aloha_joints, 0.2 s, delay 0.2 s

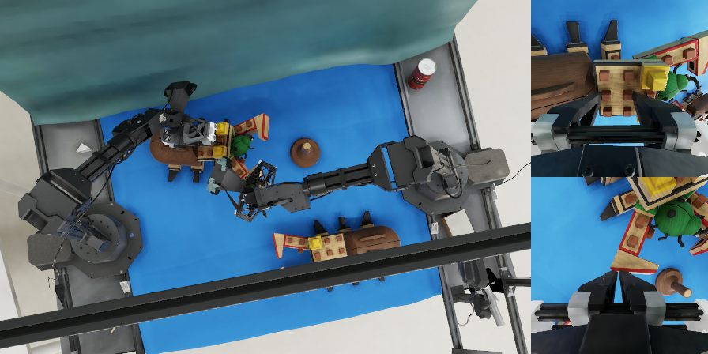R joints -1 29 -18 -18 72 49, 49 42 124, 31 7 -95, 78 -59 22, 0. L joints 45 1 30 -32 48 -12, 199 145 115, -9 -43 -90, -22 -87 44, 45. Camera -193 47 1399, 20 -3 -98, -18 -98 0
[0.784, 0.021, 0.521, -0.565, 0.831, -0.203, 0.67, -0.010, 0.498, -0.306, -0.318, 1.265, 0.849, 0.00]

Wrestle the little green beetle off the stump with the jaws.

[0.769, 0.022, 0.522, -0.567, 0.833, -0.190, 0.00, 0.018, 0.564, -0.410, -0.356, 1.328, 0.920, 0.00]
